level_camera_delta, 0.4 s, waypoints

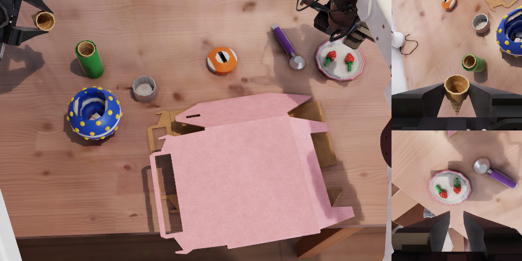R 285 767 524, 21 95 25, -80 2 59, 20. L -272 699 509, 52 80 30, -30 50 -81, 33. Camera 885, 0 92 39, 100 0 0

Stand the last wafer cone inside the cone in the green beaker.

R500500500500500500499 L521504502484485469496
